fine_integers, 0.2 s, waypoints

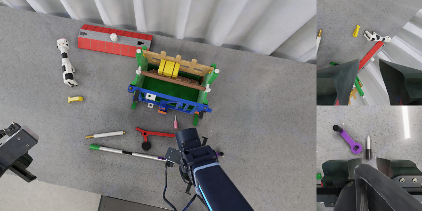R 287 -159 45, -5 -22 -97, -98 20 0, 30. L 289 316 257, 64 13 -76, 51 66 55, 33. Camera 311 -16 768, 21 3 -98, 18 -98 1
28725,-15892,4467,18693,-22841,2133,3028,28945,31552,25748,9682,23064,5278,3341

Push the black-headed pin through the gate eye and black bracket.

28735,-16012,3285,18562,-22969,2154,3021,28929,31522,25778,9811,22954,5312,3372
